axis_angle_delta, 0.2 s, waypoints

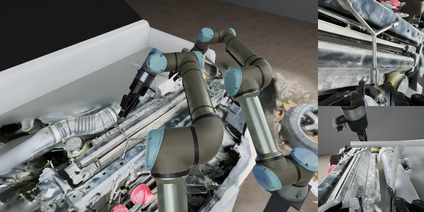R 728 -289 252, -6 97 -24, 100 4 -7, 34. L 679 105 263, 7 69 -72, -25 71 65, 32. Camera -18 610 993, 53 -57 -63, -73 -69 0

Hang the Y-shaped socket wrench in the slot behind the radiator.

right position: 0.0 0.0 0.0
left position: 0.1 1.0 -0.8; rotation: 0.98 -0.18 0.06 0.6; gripper: 3.2
